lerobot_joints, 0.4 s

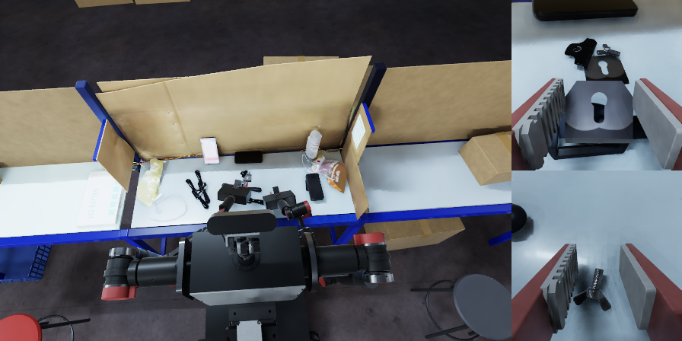R joints 103 -100 -107 -94 -12 66 8, 437 -132 23, 68 11 -73, 17 -99 0, 27. L joints -93 -101 150 -87 42 56 -56, 492 27 43, 77 -30 -57, -29 -95 10, 43. Camera -181 -31 1321, 50 -1 -86, -6 -100 -2
{"right_j1.pos": 102.6, "right_j2.pos": -100.3, "right_j3.pos": -107.3, "right_j4.pos": -93.8, "right_j5.pos": -12.3, "right_j6.pos": 66.0, "right_j7.pos": 8.2, "right_grip.pos": 38, "left_j1.pos": -92.5, "left_j2.pos": -100.6, "left_j3.pos": 150.3, "left_j4.pos": -87.0, "left_j5.pos": 41.8, "left_j6.pos": 56.0, "left_j7.pos": -56.3, "left_grip.pos": 61}

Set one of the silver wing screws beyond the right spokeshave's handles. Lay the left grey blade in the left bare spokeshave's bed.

{"right_j1.pos": 103.6, "right_j2.pos": -101.1, "right_j3.pos": -106.9, "right_j4.pos": -97.1, "right_j5.pos": -12.2, "right_j6.pos": 70.4, "right_j7.pos": 6.7, "right_grip.pos": 57, "left_j1.pos": -90.4, "left_j2.pos": -102.3, "left_j3.pos": 146.7, "left_j4.pos": -85.8, "left_j5.pos": 43.7, "left_j6.pos": 53.3, "left_j7.pos": -53.3, "left_grip.pos": 56}
